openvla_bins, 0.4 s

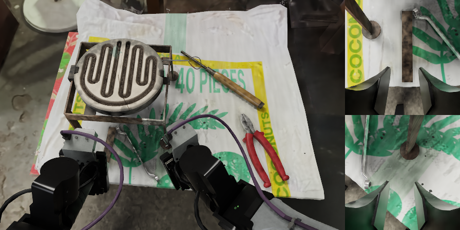R 11 114 606, -47 -33 82, 82 -51 26, 39. L -187 122 598, 7 -47 88, 99 10 -3, 45. Camera 646, 2 -44 -90

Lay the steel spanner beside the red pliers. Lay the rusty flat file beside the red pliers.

102 140 126 128 127 119 103 128 129 128 127 128 128 128
